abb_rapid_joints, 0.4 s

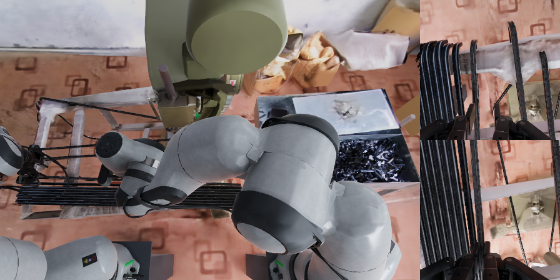R joints 41 30 21 -117 -17 143 -10, 277 215 203, -1 -1 -100, 99 -12 -1, 10. L joints 21 6 20 -153 -6 157 -39, 311 582 215, 0 -1 -100, 100 -9 0, 29. Camera 55 -19 1130, 38 0 -92, 0 -100 0
T_ROB_R: MoveAbsJ [41.0,30.2,21.0,-117.2,-17.3,143.2,-10.0], vmax, fine, tool0;
T_ROB_R: g_MoveTo 9.6;
T_ROB_L: MoveAbsJ [20.8,5.7,19.6,-152.8,-5.9,157.1,-38.9], vmax, fine, tool0;
T_ROB_L: g_MoveTo 29.1;

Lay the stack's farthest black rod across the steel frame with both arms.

T_ROB_R: g_MoveTo 0.0;
T_ROB_L: MoveAbsJ [21.0,5.8,20.2,-153.9,-6.4,158.3,-39.1], vmax, fine, tool0;
T_ROB_L: g_MoveTo 28.7;
